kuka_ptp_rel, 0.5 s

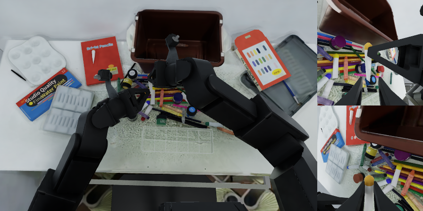R joints -45 12 54 -105 -71 -58 63, 434 62 136, 26 62 -75, 21 -79 -58, 12. L joints 8 -21 -20 127 70 40 -49, 385 85 137, 61 -67 -42, -12 -60 79, 22. Camera 138 47 731, 33 -1 -94, 0 -100 1

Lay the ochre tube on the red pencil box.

R: GRIP(7.5)
L: PTP_REL {A1 0.48, A2 1.03, A3 -1.10, A4 -2.20, A5 -0.56, A6 -1.24, A7 1.02}
L: GRIP(23.8)
